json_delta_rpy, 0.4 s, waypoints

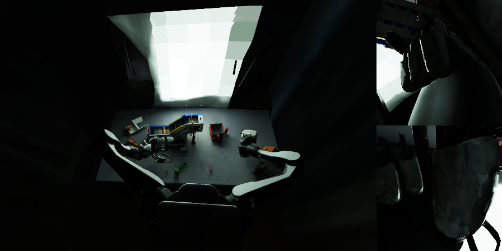R 431 -309 57, 11 14 -98, -86 51 -2, 28, tips 30 98 74, 32 44 78, 27 73 8, 43 70 -3, 56 69 -17. L 365 165 169, 57 -77 27, 52 9 -85, 15, tips 28 -89 78, 28 -47 80, 22 -72 16, 38 -71 6, 54 -70 -5. Camera -198 31 1221, 54 4 -84, 9 -100 2

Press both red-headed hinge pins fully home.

{"right": {"position": {"x": 0.2, "y": 0.1, "z": 0.1}, "rotation": {"roll": 0.0, "pitch": 0.0, "yaw": 0.1}, "grip": 0.33, "thumb": {"thumb_x": 0.0, "thumb_y": -0.2, "thumb_z": 0.0}, "index": {"index_x": 0.1, "index_y": 0.6, "index_z": -0.2}}, "left": {"position": {"x": -1.1, "y": 3.8, "z": -11.4}, "rotation": {"roll": -9.2, "pitch": 11.0, "yaw": 10.7}, "grip": 0.12, "thumb": {"thumb_x": 0.0, "thumb_y": -0.3, "thumb_z": 0.1}, "index": {"index_x": 0.0, "index_y": 0.3, "index_z": 0.1}, "ring": {"ring_x": 0.0, "ring_y": 0.0, "ring_z": -0.1}}}
